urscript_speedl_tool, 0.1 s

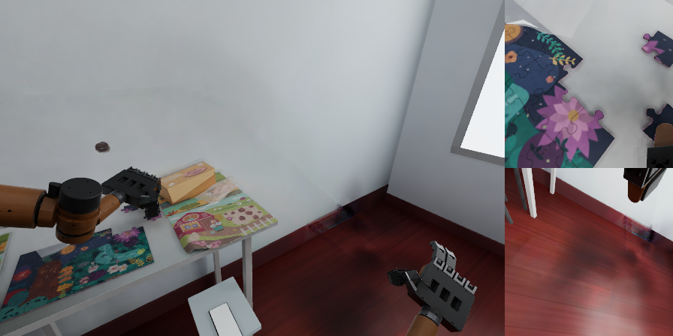R 519 665 582, -13 71 69, -99 -3 -16, 150, tips -94 -46 167, -184 -206 115, -160 -231 111, -37 -90 42, -19 -109 34. L -384 504 743, -10 99 11, -44 -14 89, 29, tips -96 79 144, -89 106 146, -65 123 145, -37 91 42, -18 109 35. Base. Camera 524, 0 42 91, 100 1 0

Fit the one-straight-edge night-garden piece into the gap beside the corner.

speedl(in_tool([0.000, 0.000, 0.000, 0.00, 0.00, 0.00]), a=5) # right
rq_move(0) # right
set_thumb([0.000, 0.000, 0.000]) # right
set_index([0.000, 0.000, 0.000]) # right
set_middle([0.000, 0.000, 0.000]) # right
set_ring([0.000, 0.000, 0.000]) # right
set_little([0.000, 0.000, 0.000]) # right
speedl(in_tool([0.000, 0.000, 0.000, -0.02, 0.03, 0.00]), a=5) # left
rq_move(207) # left
set_thumb([0.000, 0.000, 0.000]) # left
set_index([0.000, 0.000, 0.000]) # left
set_middle([0.000, 0.000, 0.000]) # left
set_ring([0.000, 0.000, 0.000]) # left
set_little([0.000, 0.000, 0.000]) # left
set_base([0.000, 0.000, 0.00])
